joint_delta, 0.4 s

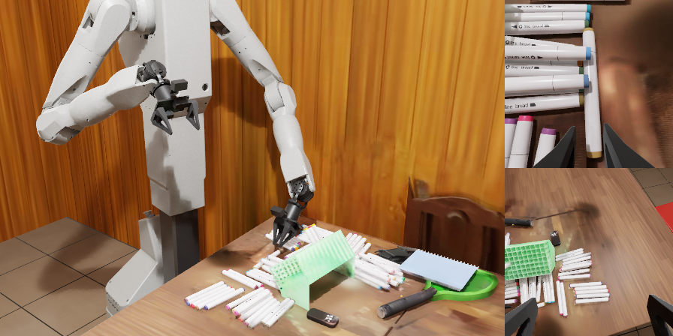R joints 14 -31 10 142 -68 -54 -60, 439 -212 522, 78 1 -63, 0 -100 -2, 89. L joints 19 32 -57 -59 9 -5 38, 475 127 51, 14 -67 -73, -98 -21 0, 22. Torso joints -37. Base. Head 8 66. Camera 1685 -935 920, -74 58 -34, 62 79 0

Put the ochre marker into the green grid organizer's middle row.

L501496499508499495500501 B500500500 E500500
